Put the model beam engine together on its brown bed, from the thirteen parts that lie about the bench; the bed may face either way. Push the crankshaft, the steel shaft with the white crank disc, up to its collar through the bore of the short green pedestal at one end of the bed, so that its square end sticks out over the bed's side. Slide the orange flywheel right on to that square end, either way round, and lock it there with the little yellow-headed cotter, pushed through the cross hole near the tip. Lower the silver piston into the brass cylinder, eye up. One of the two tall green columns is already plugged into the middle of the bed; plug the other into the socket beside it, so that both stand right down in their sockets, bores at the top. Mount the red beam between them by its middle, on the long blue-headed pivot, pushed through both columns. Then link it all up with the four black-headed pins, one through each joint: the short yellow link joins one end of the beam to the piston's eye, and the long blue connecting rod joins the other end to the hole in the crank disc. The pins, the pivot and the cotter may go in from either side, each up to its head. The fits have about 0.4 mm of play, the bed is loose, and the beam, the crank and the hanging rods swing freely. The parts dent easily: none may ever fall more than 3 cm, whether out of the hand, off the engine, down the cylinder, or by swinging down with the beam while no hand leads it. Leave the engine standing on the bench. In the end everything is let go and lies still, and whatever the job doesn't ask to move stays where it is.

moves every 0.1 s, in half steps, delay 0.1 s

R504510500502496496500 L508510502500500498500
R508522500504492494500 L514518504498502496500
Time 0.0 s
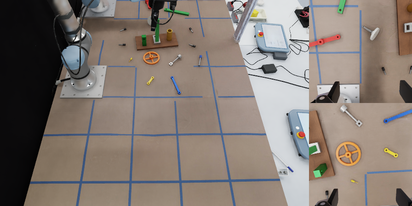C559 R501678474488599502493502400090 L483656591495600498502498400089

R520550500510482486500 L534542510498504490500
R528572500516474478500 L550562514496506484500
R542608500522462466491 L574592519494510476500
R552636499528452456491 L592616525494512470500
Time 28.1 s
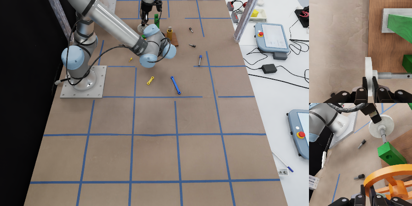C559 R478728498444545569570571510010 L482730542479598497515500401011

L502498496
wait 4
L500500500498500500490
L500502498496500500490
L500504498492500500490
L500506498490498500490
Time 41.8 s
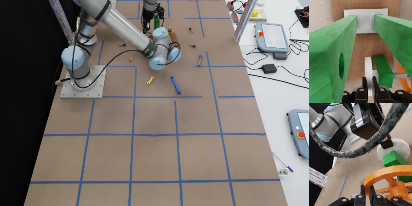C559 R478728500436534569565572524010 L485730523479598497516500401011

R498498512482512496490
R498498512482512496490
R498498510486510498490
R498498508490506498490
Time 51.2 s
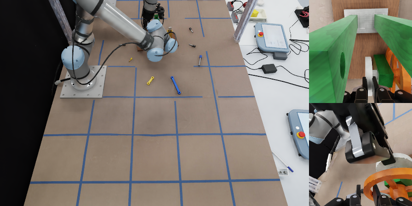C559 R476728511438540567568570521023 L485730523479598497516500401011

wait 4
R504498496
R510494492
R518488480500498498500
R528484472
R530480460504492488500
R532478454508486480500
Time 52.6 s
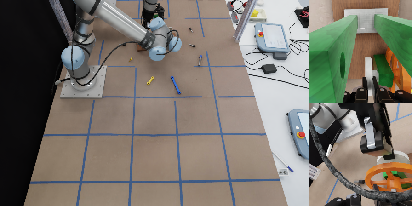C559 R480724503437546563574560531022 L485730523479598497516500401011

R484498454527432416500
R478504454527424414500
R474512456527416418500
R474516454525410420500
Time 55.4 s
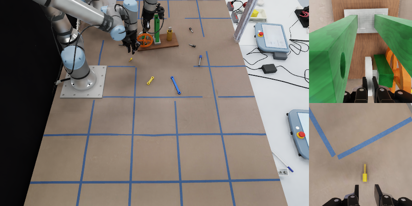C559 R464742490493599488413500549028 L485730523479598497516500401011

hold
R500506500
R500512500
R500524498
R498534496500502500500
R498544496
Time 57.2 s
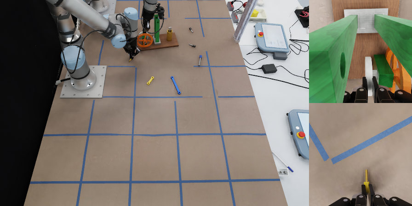C559 R464754489493599488413500549008 L485730523479598497516500401011

R500494500500500500493
R500486500
R502472502504498500493
R506458504508496500493
R516442512522488500493
R522432516536482500493
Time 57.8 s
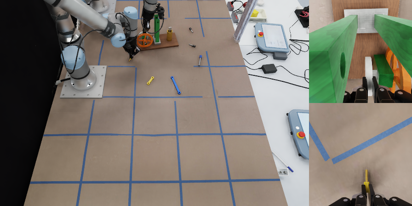C559 R464751489492599489413499549008 L485730523479598497516500401011

R532426526556470499493
R542424534572462497493
R550426540588454493493
R558426545600450489493
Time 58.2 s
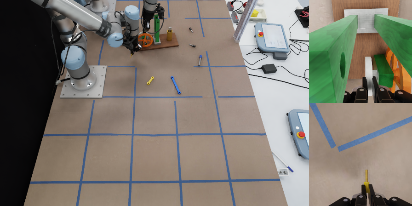C559 R467743492492599509408489538008 L485730523479598497516500401011

R562426547606448481493
R566426547612448475493
R568424547614452467493
R570424545614456461493
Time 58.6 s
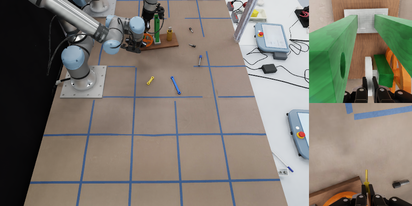C559 R473735498489587548402482510008 L485730523479598497516500401011

R568426543612464457493
R568430541610470455493
R560444533598478457493
R552458527586482461493
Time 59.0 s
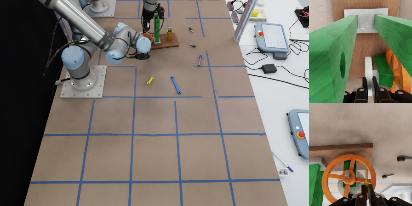C559 R480727504488557581401499487008 L485730523479598497516500401011

R540478520566488469493
R530492514548492476493
R520504508532496484493
R512510504518498490493
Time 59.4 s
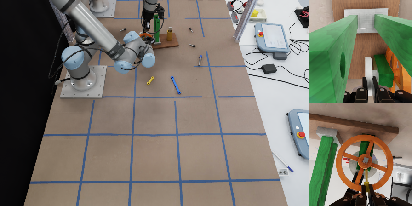C559 R485724507489532594403517483007 L485730523479598497516500401011

R506508502510500496493
R504506500
R504502500
hold
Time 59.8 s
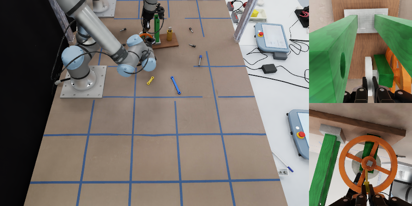C559 R486725507489526596404521483007 L485730523479598497516500401011

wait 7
R498502500
R498504500
R498506498
R498508498
R498508498
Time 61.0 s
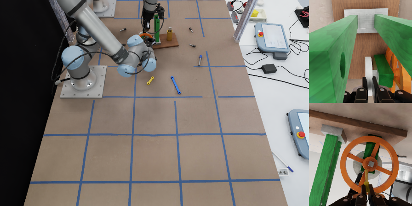C559 R486725507489526596404521484007 L485730523479598497516500401011

R496510500
R496508500
R496508500
R496506500
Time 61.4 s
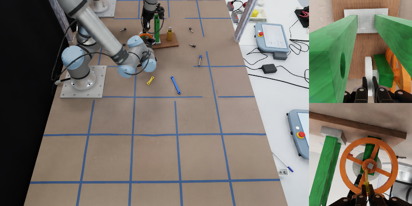C559 R486726507489526596404521484007 L485730523479598497516500401011

R496504502
R496502502
R496502502
R496502500
R496500498
R498500496
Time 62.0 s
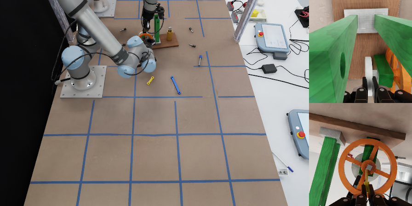C559 R486727507489526596404521484007 L485730523479598497516500401011

hold
R498500498
R498500502
hold
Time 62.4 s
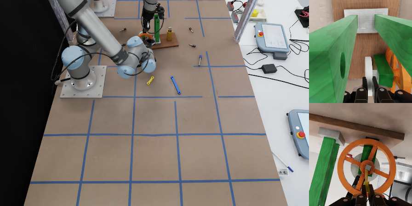C559 R485727507489526596404521484007 L485730523479598497516500401011

hold
R502500500500500504493
R502498498498500508493
R506498498496500522493
R510500500494500534493
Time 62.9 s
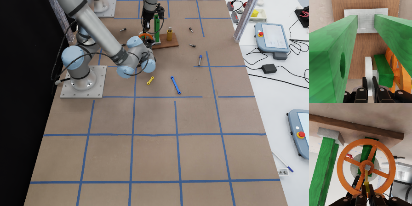C559 R485727507489526596403519484007 L485730523479598497516500401011

R514500502492500542493
R516502502492500548493
R516502504490500550493
R518502504491500552493
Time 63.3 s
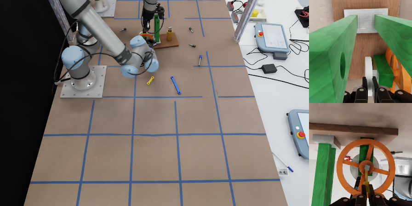C559 R486727507485526595401503484007 L485730523479598497516500401011

R514502502492500540493
R510502502494500528493
R506502500498500516493
R504502500498500508493
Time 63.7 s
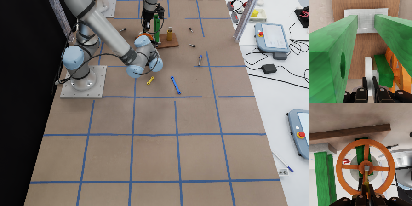C559 R488727507480526594403485484007 L485730524479598497516500401011

hold
hold
hold
hold
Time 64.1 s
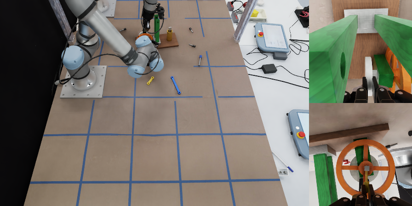C559 R488727507479526594403482484007 L485730524479598497516500401011

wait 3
R500502500
R500506498
R498510498
R498514498
R496518498
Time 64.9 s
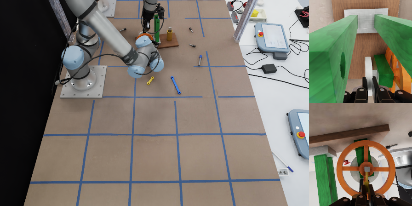C559 R488728507479527594403482484007 L485730523479598497516500401011

R496520498
R496520498
R496516498
R496514500
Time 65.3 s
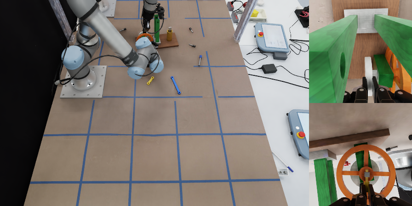C559 R488730507479527594403482484008 L485730523479598497516500401011

R498508500
R498506500
hold
hold
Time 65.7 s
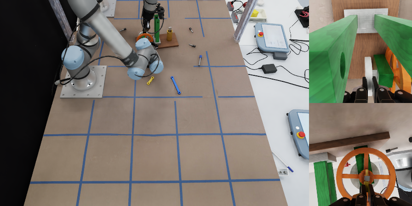C559 R488731507479527594403482484008 L485730523479598497516500401011

hold
hold
R498500500502500500514
R498500498502500500511
R498500498502500500511
